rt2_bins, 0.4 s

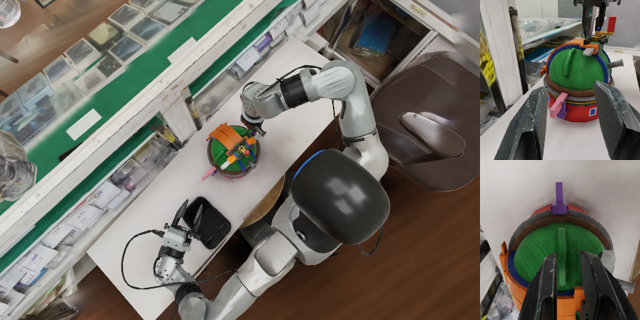R 270 -61 155, 0 1 -100, -100 0 0, 16. L 213 201 157, 45 -89 5, -89 -45 0, 33. Camera 82 155 919, 18 -16 -97, -67 -74 0

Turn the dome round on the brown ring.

0 128 128 128 128 128 128 207 128 128 128 128 128 128 155
